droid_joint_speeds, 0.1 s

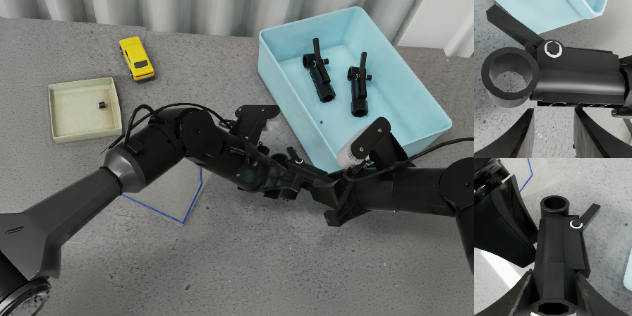R joints -10 76 -57 43 62 -64, 298 -207 130, 38 53 -76, 69 -71 -16, 30. L joints -44 117 -104 -42 53 5, 310 -144 102, -1 -72 -70, -49 -60 63, 27. Camera 0 -3 714, 50 -10 -86, -2 -99 11

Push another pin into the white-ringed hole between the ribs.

[-0.01, 0.38, -0.85, -0.10, 0.14, 0.14, 1.00, 0.30, -0.53, 0.51, 0.41, -0.06, -0.04, 0.73]
